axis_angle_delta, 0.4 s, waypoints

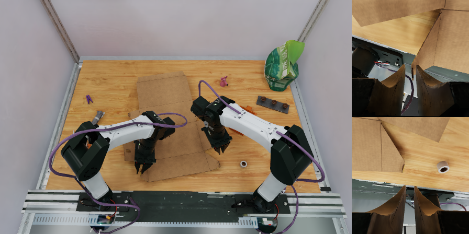R 180 -147 103, -1 -13 -99, 37 -92 11, 14. L 111 166 64, -20 32 -93, 3 -94 -33, 15. Camera -162 10 956, 50 2 -87, 1 -100 -1

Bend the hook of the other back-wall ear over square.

right position: 6.7 1.0 1.0; rotation: 0.98 0.11 -0.16 18.7; gripper: 2.1
left position: -0.2 -0.1 0.2; rotation: 0.34 -0.94 -0.07 3.5; gripper: 1.4
